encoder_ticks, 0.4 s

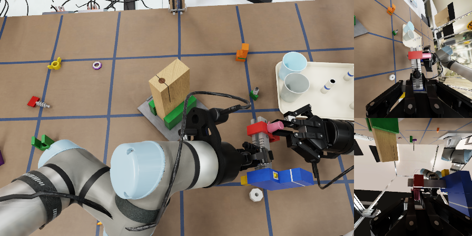R joints 54 -68 118 -19 -38 332, 382 -221 275, 5 95 31, -100 6 -2, 18. L joints -125 -95 -124 -7 61 -48, 320 -176 263, 22 -75 -63, -7 -65 75, 27. Camera 170 -22 809, 41 3 -91, -2 -100 -4
2667,1277,3390,1836,1619,5829,18,624,962,636,1971,2739,1499,27

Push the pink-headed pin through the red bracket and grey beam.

2729,1326,3280,1824,1538,5799,0,624,961,636,1973,2740,1499,0
